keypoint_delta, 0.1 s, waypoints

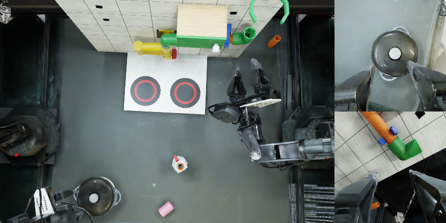R 192 692 176, -12 6 99, 53 -84 12, 47. L -260 794 -183, 49 86 16, 25 4 -97, 51. Camera 949, -1 100 9, 100 1 0

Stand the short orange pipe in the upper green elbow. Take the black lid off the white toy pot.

R510526515513500504538507498 L496518494498502489497505498
